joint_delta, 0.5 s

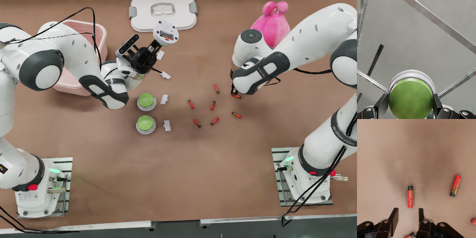R joints 24 5 11 -153 -2 157 148, 331 -286 55, -2 0 -100, -93 36 2, 31. L joints -41 36 -3 -126 -144 45 130, 344 8 415, -1 -50 87, -83 49 27, 67. Camera -272 -23 1195, 39 -1 -92, -5 -100 -1

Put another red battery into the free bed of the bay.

R497493503494495509510500 L501503494500492503519461
